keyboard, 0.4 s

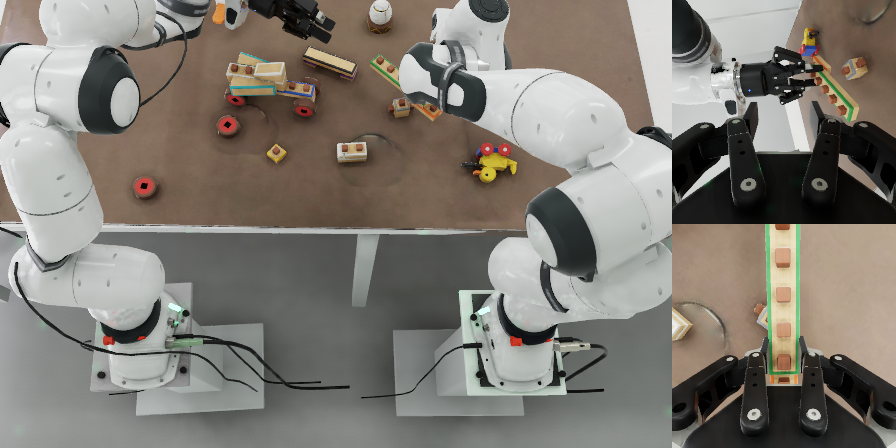R 180 1067 723, -20 96 17, 70 2 71, 32. L -18 946 788, 88 24 -42, -15 96 23, 51. Camera 1153, 0 93 36, 100 0 0

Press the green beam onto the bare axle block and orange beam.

R> a17 r1 s5 e16 x32 L> x1
